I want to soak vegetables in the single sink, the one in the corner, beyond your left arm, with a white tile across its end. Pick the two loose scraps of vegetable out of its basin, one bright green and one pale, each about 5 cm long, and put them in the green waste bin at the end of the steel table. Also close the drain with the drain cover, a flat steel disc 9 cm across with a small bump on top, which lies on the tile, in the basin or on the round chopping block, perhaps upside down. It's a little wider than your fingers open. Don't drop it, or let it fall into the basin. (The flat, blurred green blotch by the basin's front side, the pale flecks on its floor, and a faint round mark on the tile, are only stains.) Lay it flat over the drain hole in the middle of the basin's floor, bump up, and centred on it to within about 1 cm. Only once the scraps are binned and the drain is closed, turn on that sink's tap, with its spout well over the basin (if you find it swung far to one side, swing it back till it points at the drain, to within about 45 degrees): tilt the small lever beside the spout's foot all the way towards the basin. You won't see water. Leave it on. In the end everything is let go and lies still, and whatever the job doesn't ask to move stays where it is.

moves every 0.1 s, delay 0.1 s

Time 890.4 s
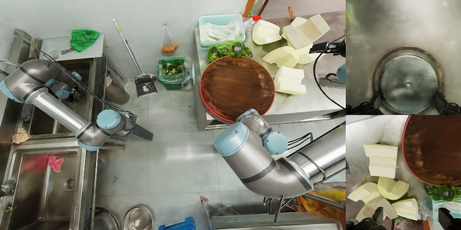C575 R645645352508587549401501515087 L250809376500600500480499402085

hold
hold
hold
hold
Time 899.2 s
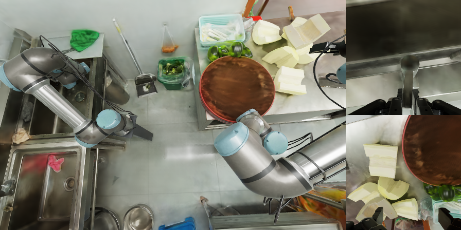C575 R645645352508587549401501515087 L216731382407538495499485401018

L508509497
L507508497
L506508497
L506508497
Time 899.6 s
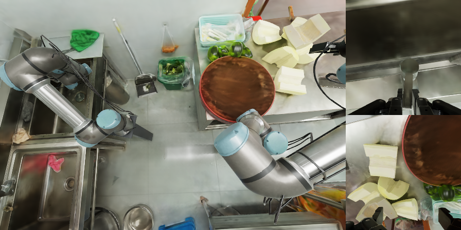C575 R645645352508587549401501515087 L218733382407537495499485401018

L506509497
L506509496
L506508497
L505507497
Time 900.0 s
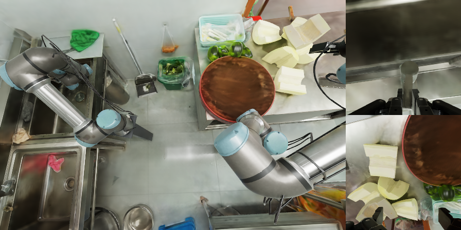C575 R645645352508587549401501515087 L219734382407537495499486401018

L504507497
L504506497
L503506497
L503506497
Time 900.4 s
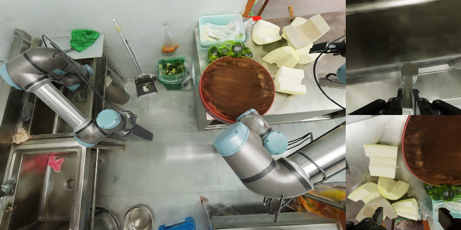C575 R645645352508587549401501515087 L220736381407537495499486401018

L503506497
L503506497
L503506497
L503506497
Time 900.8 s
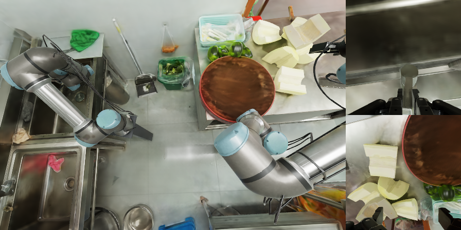C575 R645645352508587549401501515087 L220736381407537495499486401018

L503506497
L503506497
L503506497
L503506497
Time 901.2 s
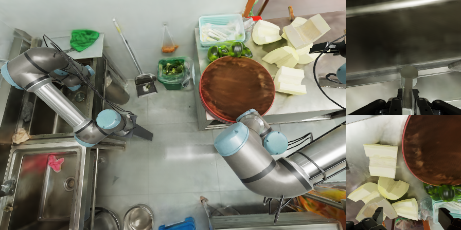C575 R645645352508587549401501515087 L220737381407537495499486401018

L502506497
L502505497
L502504497
L501503497
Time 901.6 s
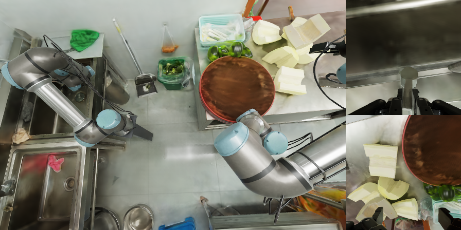C575 R645645352508587549401501515087 L221738381407537495499486401018

L501503498
L501503498
L501503498
L501503498
L501503497
L501503497
L501503497
L501503497
L501503498
L501503498
L501503498499499500532
L501503497499499500532
L501503497499499500532
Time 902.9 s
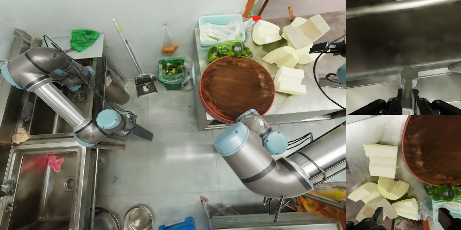C575 R645645352508587549401501515087 L221738381407537495499486401018

L501503497499500500532
L501501499500500500525
L501501499500500500511
L501501500
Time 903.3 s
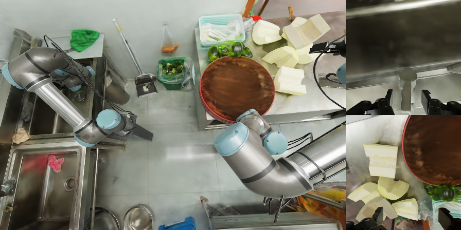C575 R645645352508587549401501515087 L221739380407537495500485401050

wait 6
L506497500
L511495501
L514494501
L516491501
L516491501
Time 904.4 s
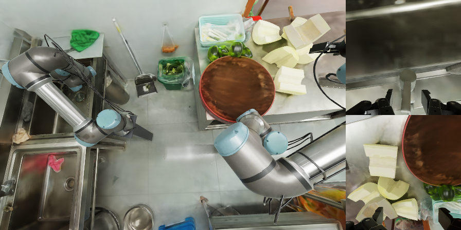C575 R645645352508587549401501515087 L223739380407537494500485401050

L516491501
L515492501
L514492501
L510494500
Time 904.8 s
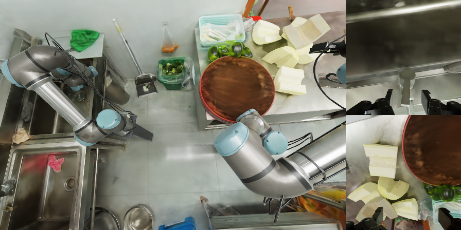C575 R645645352508587549401501515087 L227737381407537494500485401050

L512492500
L514490500
L517488501
L519486501
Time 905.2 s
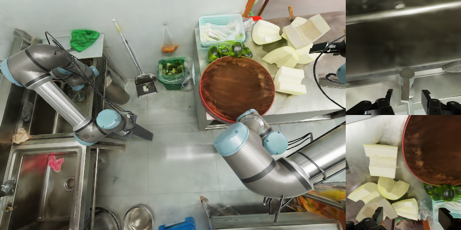C575 R645645352508587549401501515087 L230736381407537494500485401050

L518487501
L513490501
L508493500
L504495500
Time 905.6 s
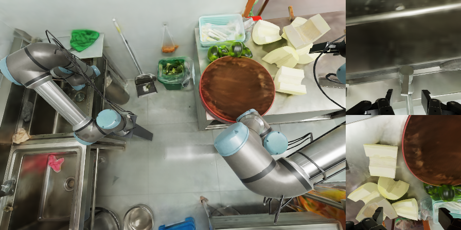C575 R645645352508587549401501515087 L234733381407537494500485401050

L502496500
L501497500
L500498500
hold
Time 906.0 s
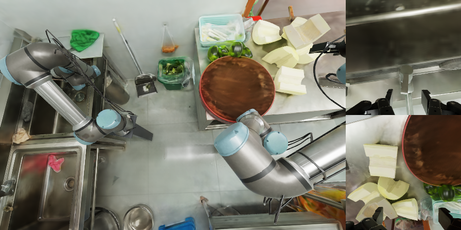C575 R645645352508587549401501515087 L235732381407537494500485401050

hold
hold
hold
hold
